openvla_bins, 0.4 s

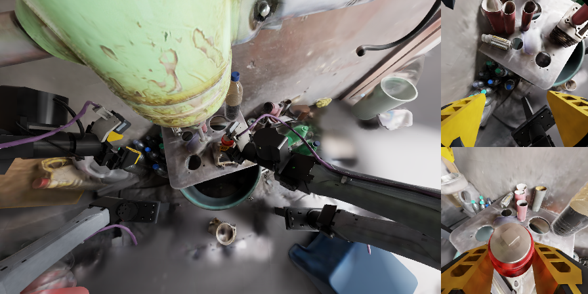R 24 -17 465, -70 -32 64, 60 -75 28, 46. L -299 -6 409, 31 -1 95, 78 58 -25, 93. Camera 569, -3 -37 -93

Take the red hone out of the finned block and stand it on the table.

129 126 122 126 130 127 70 144 143 129 128 135 146 255
